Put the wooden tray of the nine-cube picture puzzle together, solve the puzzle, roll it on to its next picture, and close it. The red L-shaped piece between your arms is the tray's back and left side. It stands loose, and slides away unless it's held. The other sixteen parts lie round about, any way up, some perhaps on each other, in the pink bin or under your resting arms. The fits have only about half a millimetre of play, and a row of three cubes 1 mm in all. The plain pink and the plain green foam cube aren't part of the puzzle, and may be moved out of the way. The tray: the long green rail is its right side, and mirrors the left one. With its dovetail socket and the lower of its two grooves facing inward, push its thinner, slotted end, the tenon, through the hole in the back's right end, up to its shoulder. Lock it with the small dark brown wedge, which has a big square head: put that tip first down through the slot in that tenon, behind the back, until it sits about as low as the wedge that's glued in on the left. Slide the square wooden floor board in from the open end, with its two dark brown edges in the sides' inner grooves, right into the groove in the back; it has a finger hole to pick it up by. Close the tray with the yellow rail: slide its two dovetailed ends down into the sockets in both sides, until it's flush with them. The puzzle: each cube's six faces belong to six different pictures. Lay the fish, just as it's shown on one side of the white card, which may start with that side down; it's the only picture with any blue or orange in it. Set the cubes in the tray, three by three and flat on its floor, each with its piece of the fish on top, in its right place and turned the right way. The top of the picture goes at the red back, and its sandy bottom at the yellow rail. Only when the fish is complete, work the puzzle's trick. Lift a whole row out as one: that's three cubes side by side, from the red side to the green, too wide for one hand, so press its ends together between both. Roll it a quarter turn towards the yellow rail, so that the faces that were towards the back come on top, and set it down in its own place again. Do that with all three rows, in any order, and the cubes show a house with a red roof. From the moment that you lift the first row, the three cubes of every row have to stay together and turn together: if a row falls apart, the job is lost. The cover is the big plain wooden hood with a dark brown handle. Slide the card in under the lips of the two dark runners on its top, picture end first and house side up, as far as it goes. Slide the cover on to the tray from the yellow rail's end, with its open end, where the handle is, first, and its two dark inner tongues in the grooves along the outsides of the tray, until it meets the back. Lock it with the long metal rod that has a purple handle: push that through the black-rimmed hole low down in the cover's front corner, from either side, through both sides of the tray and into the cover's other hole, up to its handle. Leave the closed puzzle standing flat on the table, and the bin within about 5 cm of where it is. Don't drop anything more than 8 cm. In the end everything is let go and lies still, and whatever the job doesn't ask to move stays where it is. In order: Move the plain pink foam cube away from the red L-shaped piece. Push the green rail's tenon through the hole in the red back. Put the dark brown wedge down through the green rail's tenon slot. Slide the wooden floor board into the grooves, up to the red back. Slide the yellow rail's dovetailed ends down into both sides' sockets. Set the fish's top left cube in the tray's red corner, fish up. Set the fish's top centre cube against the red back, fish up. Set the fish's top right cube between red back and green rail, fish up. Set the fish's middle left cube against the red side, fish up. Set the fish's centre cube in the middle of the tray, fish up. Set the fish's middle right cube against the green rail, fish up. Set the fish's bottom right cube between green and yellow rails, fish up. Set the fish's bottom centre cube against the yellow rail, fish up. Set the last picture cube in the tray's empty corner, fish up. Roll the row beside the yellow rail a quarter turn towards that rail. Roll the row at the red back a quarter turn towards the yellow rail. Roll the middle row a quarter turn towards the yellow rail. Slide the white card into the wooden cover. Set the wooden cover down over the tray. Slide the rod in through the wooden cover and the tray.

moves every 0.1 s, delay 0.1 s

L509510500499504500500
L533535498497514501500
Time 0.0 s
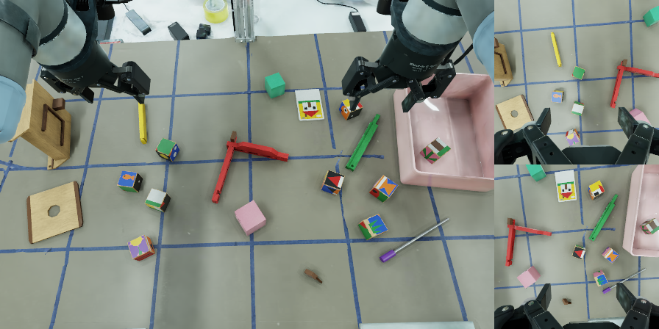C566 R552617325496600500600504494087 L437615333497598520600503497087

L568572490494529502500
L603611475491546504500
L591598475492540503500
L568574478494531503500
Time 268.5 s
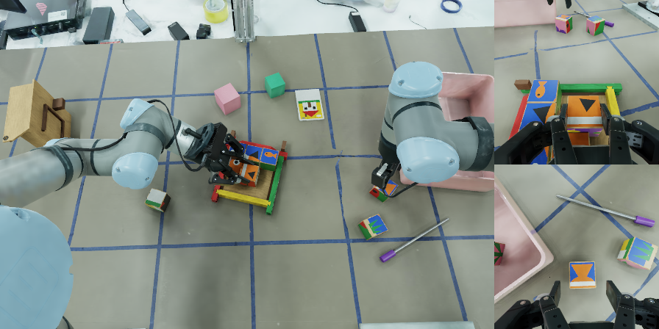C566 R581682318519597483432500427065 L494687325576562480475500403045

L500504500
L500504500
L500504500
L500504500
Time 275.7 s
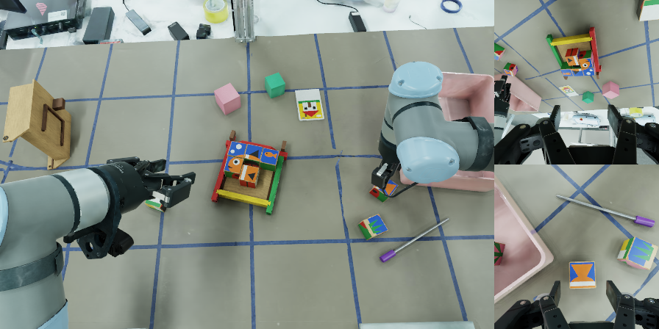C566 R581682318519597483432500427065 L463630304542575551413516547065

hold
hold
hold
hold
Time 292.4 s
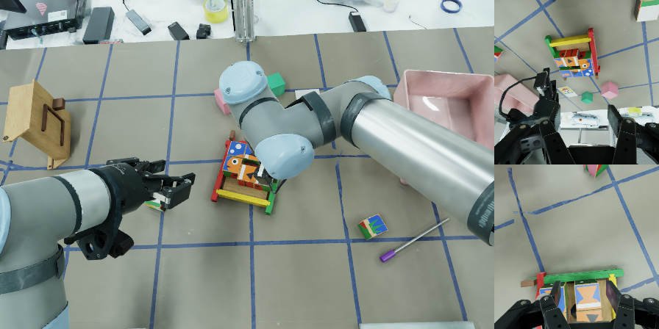C566 R519675322520598492460501409064 L463631304541576551413515547065

R607496465506536508500
R609502452507540509500
R613508438508545510500
R587508447507536508500
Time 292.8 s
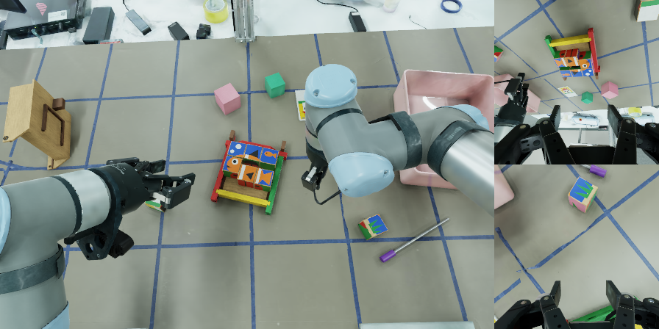C566 R549674311509599493430502429064 L463631304541576551413515547065

R578514441507536507500
R565517441507534507500
R555519443507532506500
R541518453506526505500
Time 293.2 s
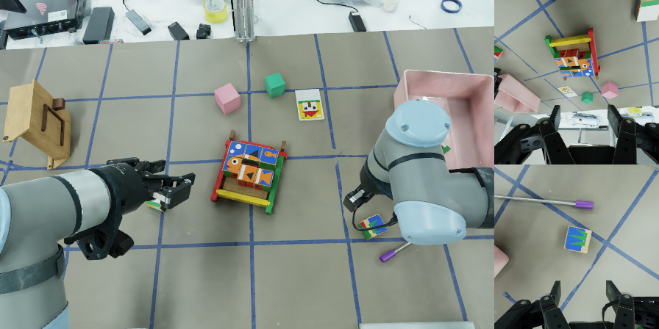C566 R564676299503600497414501449064 L463631304541576551413515547065

R526514467504518503500
R515509480502511502500
R507505490501506501500
R504503495
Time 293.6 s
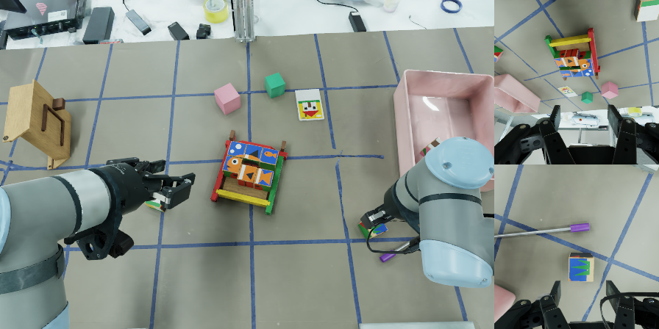C566 R570679291500600500407500462064 L463631304541576551413515547065

R502502498
R501501499
hold
hold
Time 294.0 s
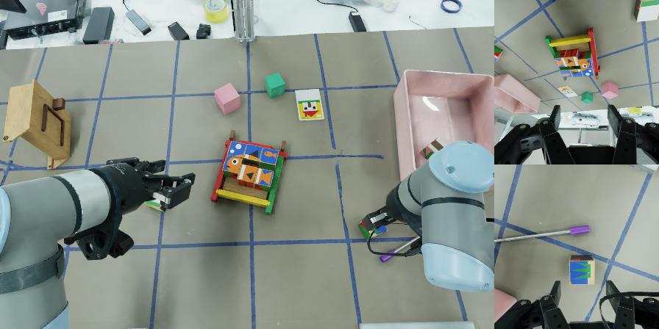C566 R571680291500600500407500463064 L463631304541576551413515547065

R500514500
R500537500
R500548498
R500543498
R500530498
R500518498
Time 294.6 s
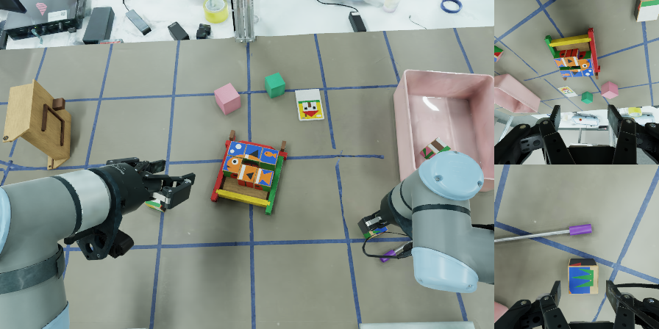C566 R571690291500600501407500464064 L463631304541576551413515547065

R500509499
R500505499
R500503499
R500502499
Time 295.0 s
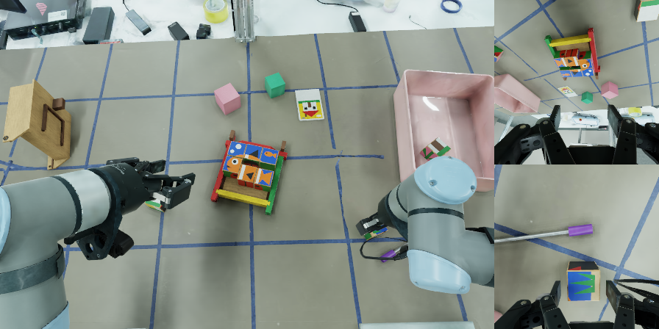C566 R571691291500600501407500464064 L463631304541576551413515547065

hold
hold
R500501499500500500460
R500501499500500500460
R501500500500500500460
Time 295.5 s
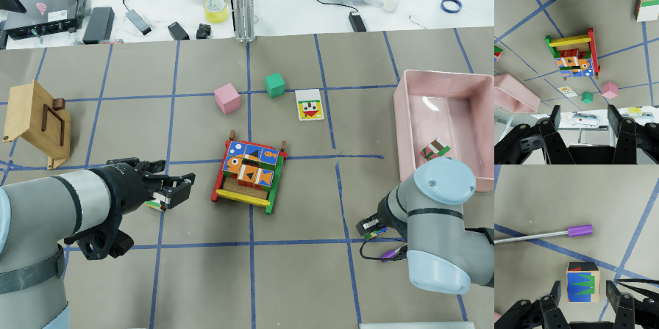C566 R571692290500600500407500464058 L463631304541576551413515547065

hold
R501500500500500500460
R500498500500500500460
R500498500500500500460
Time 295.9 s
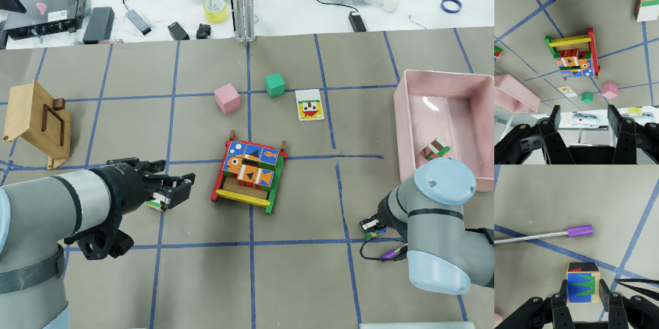C566 R571692290500600500407500464045 L463631304541576551413515547065

R500498500500500500460
hold
hold
hold
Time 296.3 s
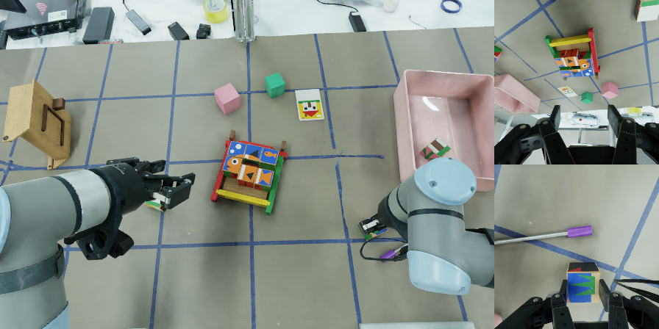C566 R571691290500600500407500464045 L463631304541576551413515547065

hold
R500487500
R500475500
R500464500
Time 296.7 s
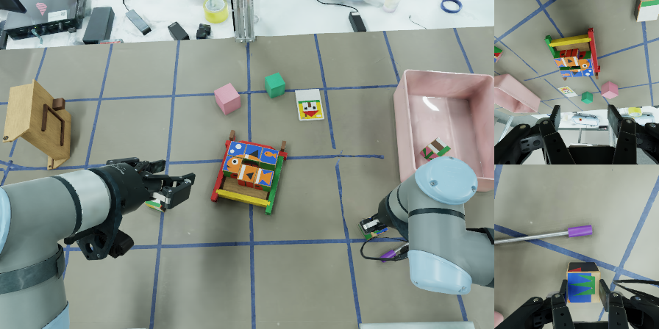C566 R571689290500600500407500464045 L463631304541576551413515547065

R500456500
R500465499
R500475499
R500486499
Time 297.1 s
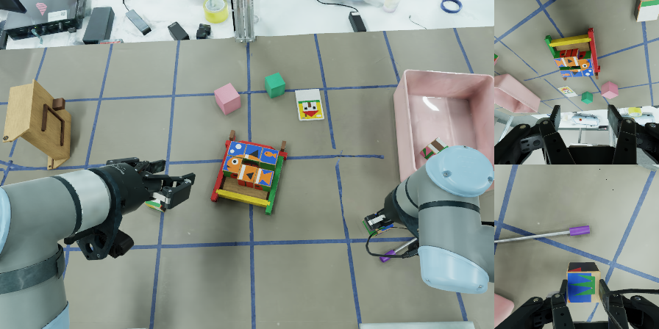C566 R571680290500600500407500464045 L463631304541576551413515547065

R500493500
R500497500
hold
hold
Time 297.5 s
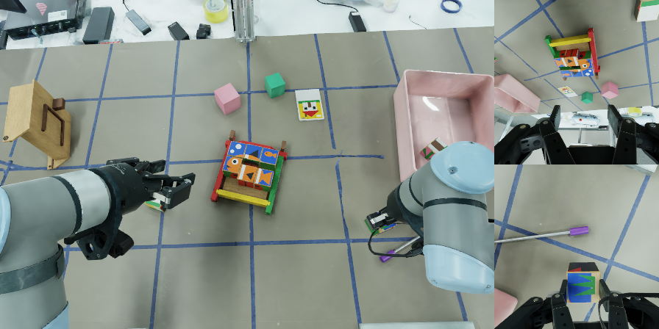C566 R571679290500600500407500464045 L463631304541576551413515547065

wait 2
R495499504500497500490
R480495516500489500490
R456489532500477500490
R426485548500464500490
R393483558500452500490
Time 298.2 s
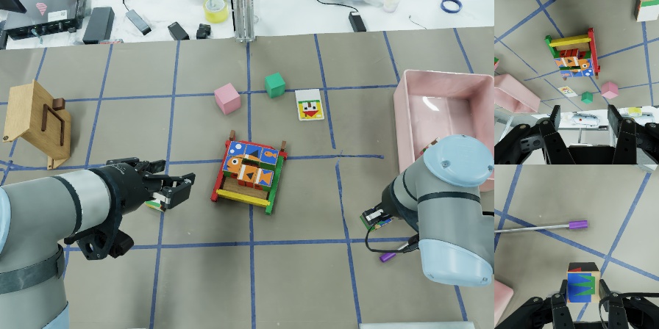C566 R562676297500600501414500449045 L463631304541576551413515547065

R407487547500460500490
R384491544500454500490
R367496534500452499490
R390498524500462499490
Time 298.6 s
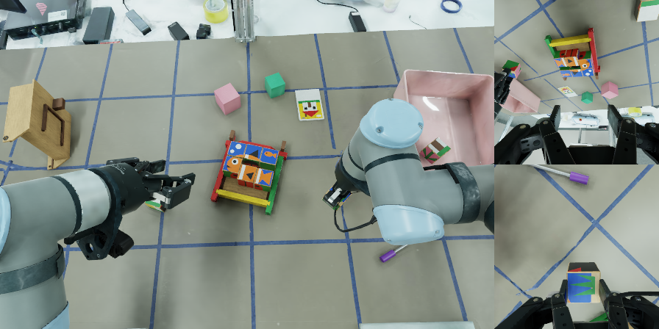C566 R539673308499600501435500424045 L463631304541576551413515547065

R380502515500460499490
R385505506500464500490
R401505500500469500490
R428505498500478500490
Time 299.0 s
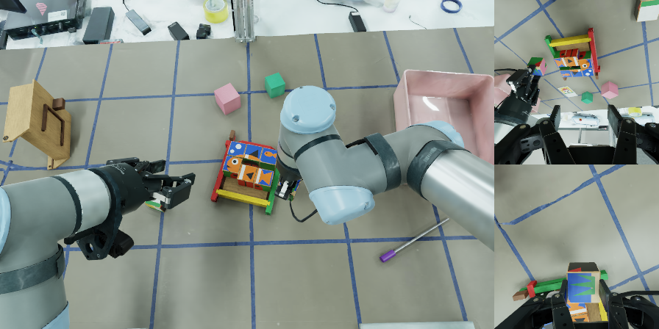C566 R509674312500600501466500406045 L463631304541576551413515547065

R455504497500486500490
R476503498500493500490
R489502498500496500490
R495502499
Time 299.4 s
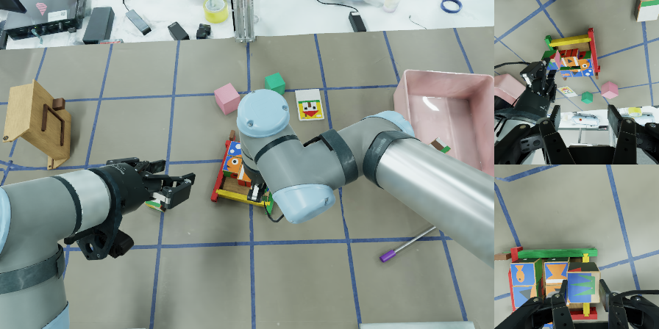C566 R501674312499600501474500404045 L463631304541576551413515547065

R498501499
hold
hold
hold
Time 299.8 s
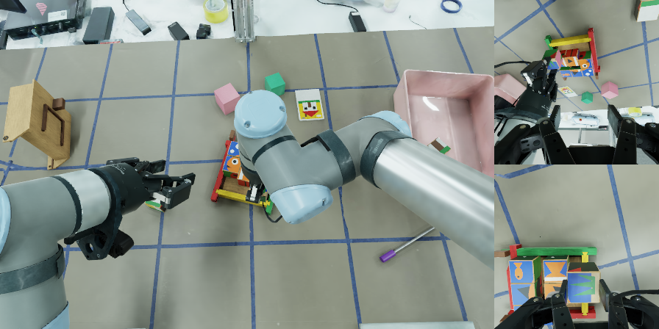C566 R500674312499600501475501403045 L463631304541576551413515547065

R499512500
R499531500
R500541500
R500536499
R500526499
R501515499
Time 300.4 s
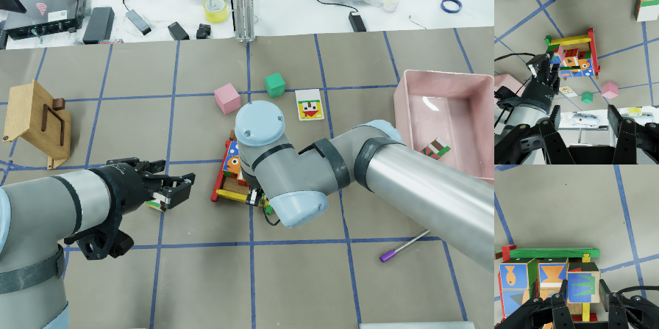C566 R500682312499600501475501403045 L463631304541576551413515547065

R501508499
R501505499
R501503499
R501502500
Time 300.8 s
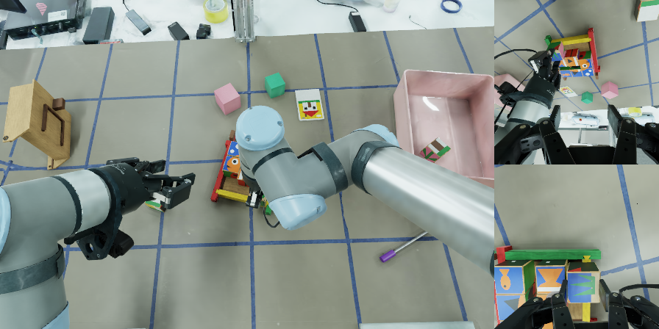C566 R500684312499600501475501403045 L463631304541576551413515547065

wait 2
R501502501
R501502502
R502502505
R502501507
R502501507
R502501507
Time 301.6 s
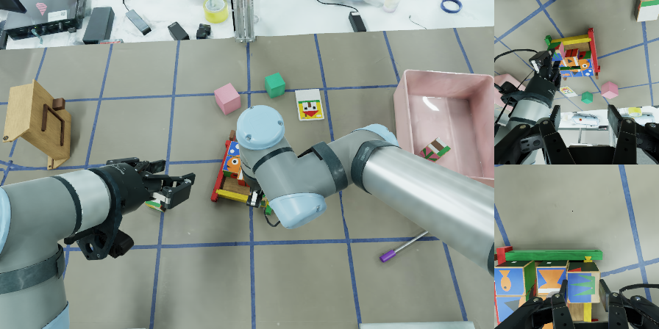C566 R500684313499600501475500403045 L463631304541576551413515547065

R502501507
R502501507
R502501507
R502501506
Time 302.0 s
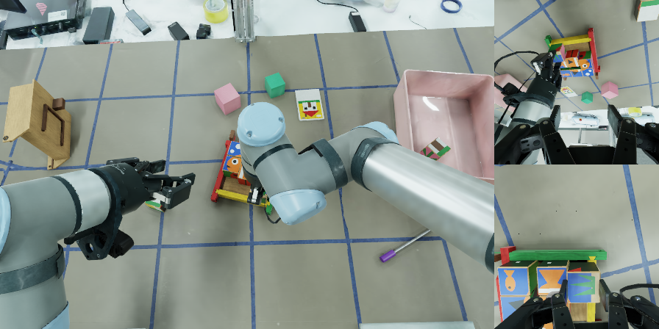C566 R501685314499600501475500403045 L463631304541576551413515547065

R502501506
R502501505
R502500505
R502500505
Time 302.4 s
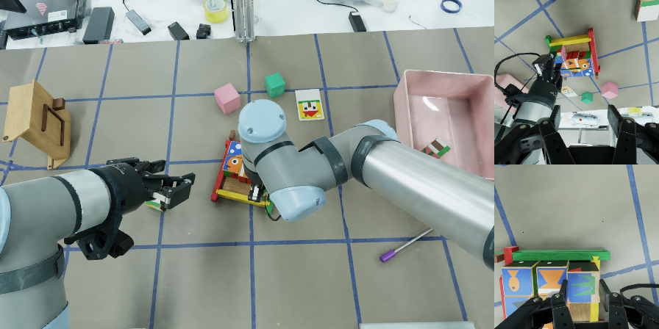C566 R501685316499600501475501403045 L463631304541576551413515547065

R501500505
R501501505
R501501504
R501501504
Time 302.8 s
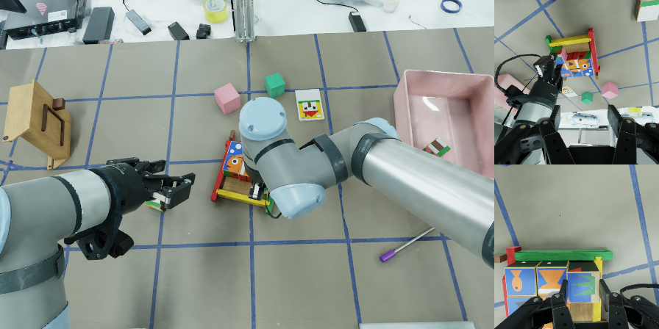C566 R501685317499600501475500403045 L463631304541576551413515547065

R501501503
R501501502
R501502501
R501502501
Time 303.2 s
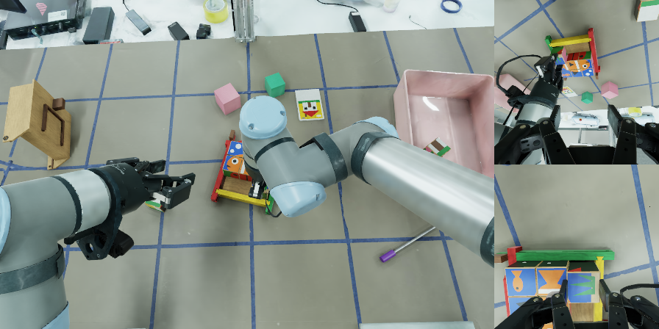C566 R502685317499600501475500403045 L463631304541576551413515547065

R501503501
R500503501
R500504500
R500504500
R500503500
R500503499
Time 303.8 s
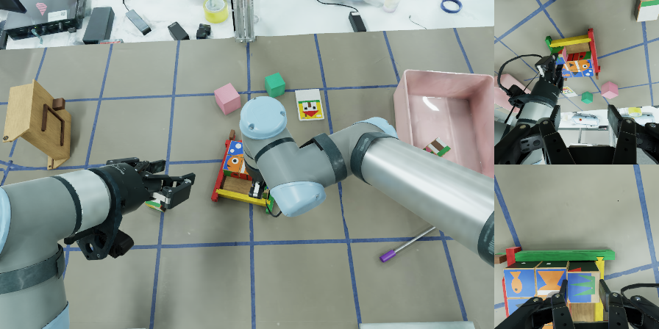C566 R502686318499600501475500403045 L463631304541576551413515547065

R500502499
hold
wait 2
R501500499500501499514
R501500500500501499505
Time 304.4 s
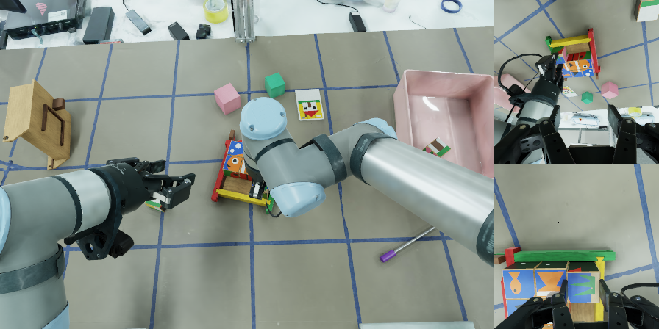C566 R502686317499600501475500403045 L463631304541576551413515547065

R500500500500501499505
R500500500500500500505
hold
hold
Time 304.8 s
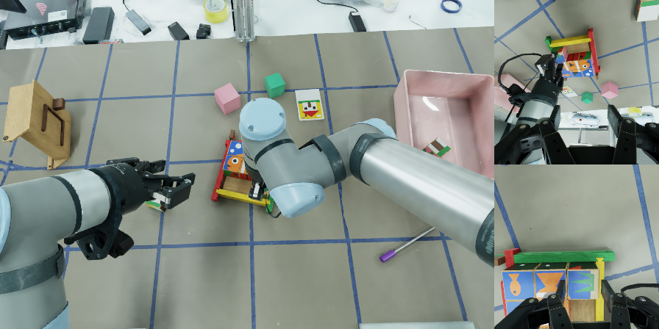C566 R502687317500600501474501403050 L463631304541576551413515547065

hold
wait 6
R500490500
R500480500
R503461501
